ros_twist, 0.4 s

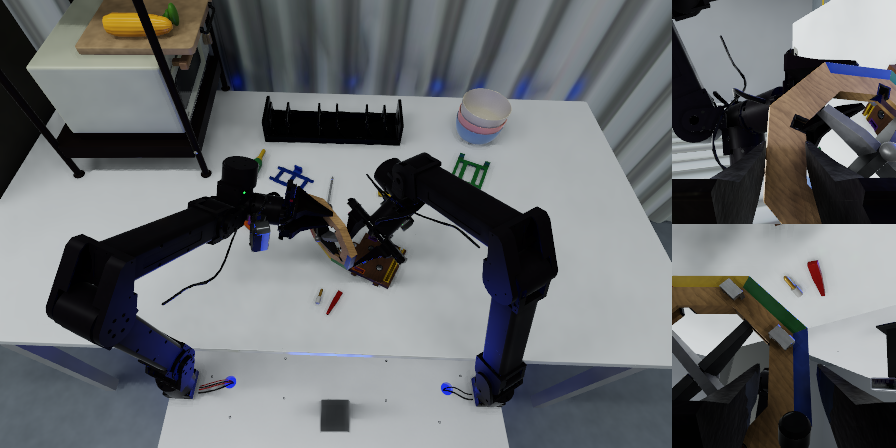R 235 -24 139, -40 65 -65, -77 -62 -15, 44. L 274 31 216, -2 -98 -20, 0 20 -98, 31. Camera -171 4 853, 56 1 -83, 2 -100 1

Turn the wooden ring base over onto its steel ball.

right_twist: {linear: {x: 0.001, y: -0.001, z: -0.001}, angular: {x: -0.01, y: 0.01, z: 0.00}}
right_gripper: {position: 0.040}
left_twist: {linear: {x: 0.000, y: 0.000, z: 0.000}, angular: {x: 0.00, y: 0.00, z: 0.00}}
left_gripper: {position: 0.000}
